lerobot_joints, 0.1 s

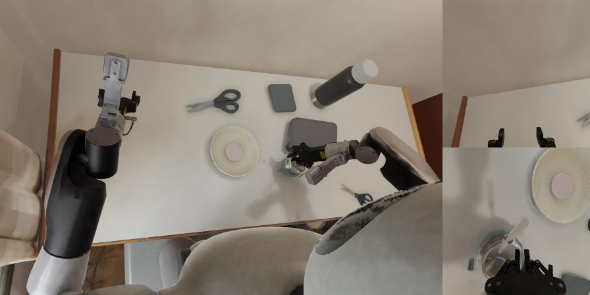R joints 83 90 -113 -106 -4 -23 46, 298 -333 83, 9 39 -92, 80 52 30, 8. L joints 3 24 5 -125 -39 63 21, 458 230 178, 78 -10 -62, -14 -99 -2, 58. Camera 148 198 850, 22 -32 -92, -8 -95 31
{"right_j1.pos": 83.0, "right_j2.pos": 90.0, "right_j3.pos": -112.6, "right_j4.pos": -105.8, "right_j5.pos": -4.1, "right_j6.pos": -23.4, "right_j7.pos": 45.8, "right_grip.pos": 11, "left_j1.pos": 2.8, "left_j2.pos": 23.9, "left_j3.pos": 5.1, "left_j4.pos": -124.6, "left_j5.pos": -39.4, "left_j6.pos": 63.2, "left_j7.pos": 20.5, "left_grip.pos": 84}

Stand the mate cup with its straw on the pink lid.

{"right_j1.pos": 85.4, "right_j2.pos": 92.3, "right_j3.pos": -109.9, "right_j4.pos": -110.0, "right_j5.pos": 0.0, "right_j6.pos": -17.8, "right_j7.pos": 50.4, "right_grip.pos": 0, "left_j1.pos": 0.2, "left_j2.pos": 20.9, "left_j3.pos": 8.8, "left_j4.pos": -125.9, "left_j5.pos": -62.2, "left_j6.pos": 68.4, "left_j7.pos": 40.9, "left_grip.pos": 30}
